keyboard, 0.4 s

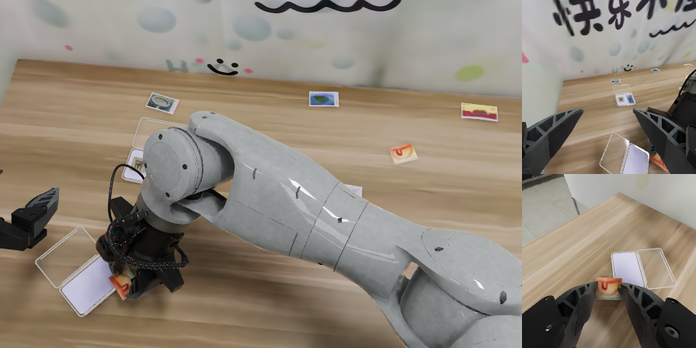R -188 757 193, -48 80 -36, -61 -1 79, 35. L -297 620 277, 28 60 75, 94 -1 -35, 79. Camera 801, 0 91 43, 100 0 0

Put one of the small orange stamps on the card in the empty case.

R> a33 f3 s4 q3 x4 L> r1 w1
